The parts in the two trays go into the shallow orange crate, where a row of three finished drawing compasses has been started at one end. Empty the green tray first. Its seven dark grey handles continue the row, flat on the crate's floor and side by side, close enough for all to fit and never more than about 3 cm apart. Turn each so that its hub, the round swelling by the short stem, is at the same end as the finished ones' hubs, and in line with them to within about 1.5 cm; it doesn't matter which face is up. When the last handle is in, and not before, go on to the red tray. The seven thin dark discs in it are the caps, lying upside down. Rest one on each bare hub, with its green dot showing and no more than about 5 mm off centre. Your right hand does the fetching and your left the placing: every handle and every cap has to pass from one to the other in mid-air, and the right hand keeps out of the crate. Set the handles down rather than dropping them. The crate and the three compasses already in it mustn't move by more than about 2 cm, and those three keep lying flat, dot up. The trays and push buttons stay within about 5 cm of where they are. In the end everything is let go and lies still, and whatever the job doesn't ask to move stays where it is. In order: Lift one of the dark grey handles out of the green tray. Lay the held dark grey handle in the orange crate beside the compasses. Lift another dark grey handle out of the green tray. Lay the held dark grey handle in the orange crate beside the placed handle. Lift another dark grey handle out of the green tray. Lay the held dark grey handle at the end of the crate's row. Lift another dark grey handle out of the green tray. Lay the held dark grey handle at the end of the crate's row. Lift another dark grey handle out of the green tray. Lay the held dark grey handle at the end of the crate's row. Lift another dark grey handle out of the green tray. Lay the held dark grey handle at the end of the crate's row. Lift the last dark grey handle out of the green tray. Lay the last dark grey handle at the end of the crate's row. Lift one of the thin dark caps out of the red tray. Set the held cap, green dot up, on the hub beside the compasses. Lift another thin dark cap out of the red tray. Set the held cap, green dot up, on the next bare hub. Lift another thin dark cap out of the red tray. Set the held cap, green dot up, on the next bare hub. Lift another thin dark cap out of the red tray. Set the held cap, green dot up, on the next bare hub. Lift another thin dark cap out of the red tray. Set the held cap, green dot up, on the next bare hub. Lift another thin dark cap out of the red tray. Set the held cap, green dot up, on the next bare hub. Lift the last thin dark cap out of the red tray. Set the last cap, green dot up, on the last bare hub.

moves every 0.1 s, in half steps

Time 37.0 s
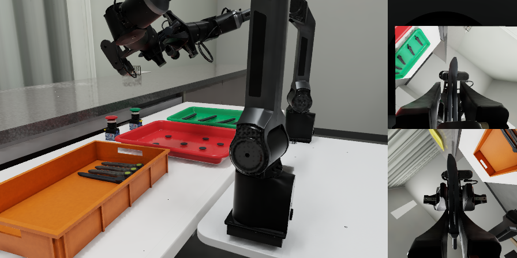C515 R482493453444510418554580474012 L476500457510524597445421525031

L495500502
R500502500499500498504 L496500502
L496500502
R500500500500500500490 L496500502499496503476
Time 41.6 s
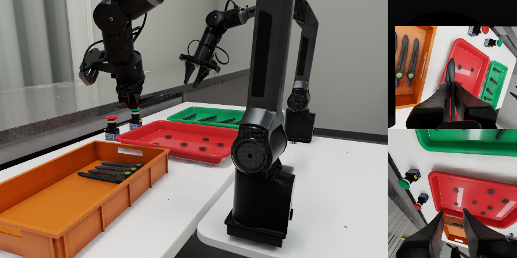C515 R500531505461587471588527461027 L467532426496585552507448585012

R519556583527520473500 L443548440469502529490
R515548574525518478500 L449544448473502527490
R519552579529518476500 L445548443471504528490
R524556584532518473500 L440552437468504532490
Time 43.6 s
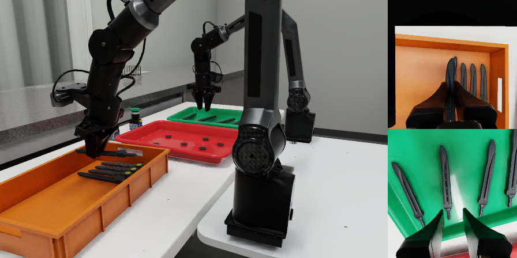C515 R514557531505600505577499436027 L450554401468593516530494595012

R514516542518496492500 L470518487490512517490
R511512539517494495500 L472514491492510517490
R510508537517494495500 L474508492494510516490
R509506535518492496500 L473506494494510516490
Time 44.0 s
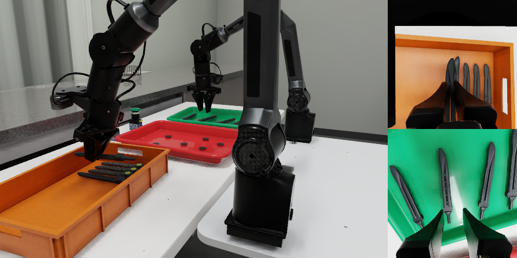C515 R514558532506600505576499435027 L449555400467593515531495595012

R509504535518492496500 L475506493494510516490
R509504535516492497500 L475506493494510516490
R507504530514492496500 L478506494495508513490
R506504524512494497500 L482502499496506511490
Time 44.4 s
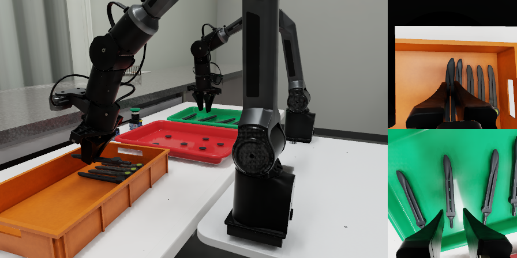C515 R515559535507599510577501437027 L447556399463592514534499594012

R505502515507496497500 L487500501499502507490
R503502507 L494498501
hold
hold
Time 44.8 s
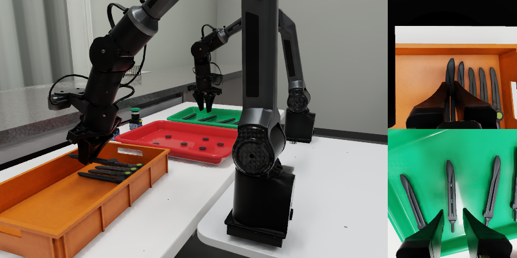C515 R515559536508599513578502438027 L446556399461591514535500594012

hold
hold
R500508500 L498508501
R498518501 L498520501
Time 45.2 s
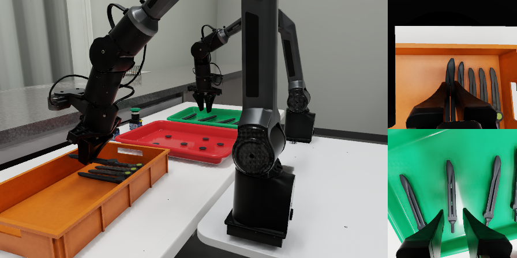C515 R515560536508599513578502438027 L446557399461591514535500594012

R496526502 L498530501
R496530502 L500536500
R496530502 L498534501
R498526501 L497530499
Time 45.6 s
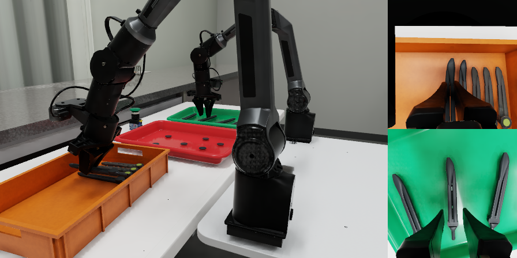C515 R515564536508599512578501438027 L446562399461591514534500594012

R498516501 L497520499
R498512501 L500516500
R498512501 L500516500
R500512500 L500514500
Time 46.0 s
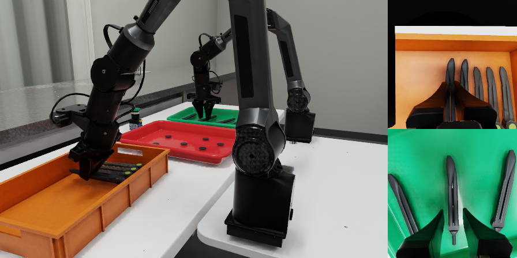C515 R515567536508599513578502438027 L446565399461591514535500594012

R500512500 L500514500
R500512500 L500514500
R500510500 L500514500
R500508500 L500512500
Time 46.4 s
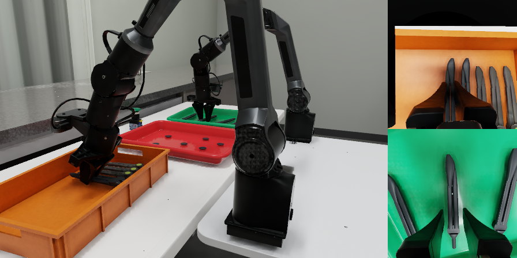C515 R515568536508599513578502438027 L446568399461591514534500594012

R500508500 L500506500
R502508499
R502508499
R502508499
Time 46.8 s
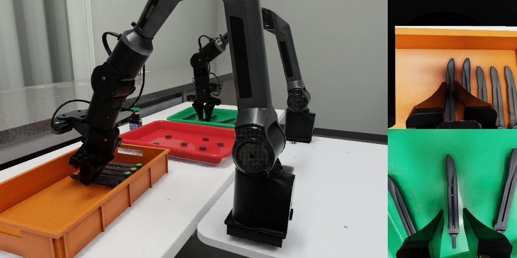C515 R515568536508599513578502438027 L446568399461591514534500594013

R502506499499502498480 L500500500500500500514
R502506499499500498480 L500500500500500500508
R502506499499500498490
R500506500
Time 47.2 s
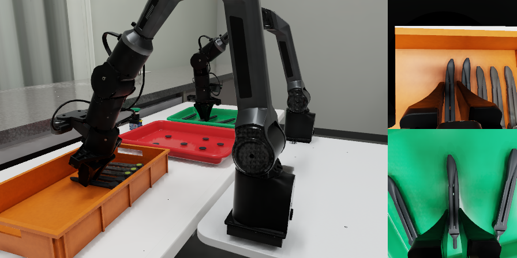C515 R515568536508599513578502437012 L446568399461591514534500594020

R500506500
R500506500
R500506500
R500506500
R500506500
R500506500
R500506500
R500506500
R500506500
R502506499
R500506500
R500506500
R500506500
R502506499
R502506499
R500506500
R499490498 L500484500
R499474498498500501490 L500466500
R493446494495496509490 L503436501503498497500
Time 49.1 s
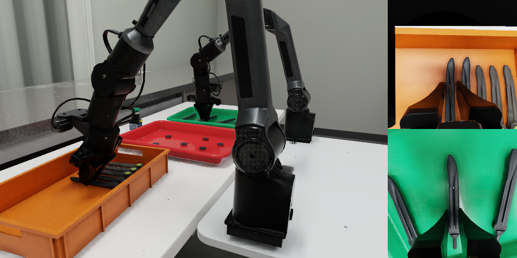C515 R515568536508599512578501437012 L446566399462591514534500594020

R485420491492492517504 L501410506505494496500
R478388479485488526500 L511402521517488488500
R474372470482484534490 L525406533525484478500
R474378457479484537490 L540424546530482469500
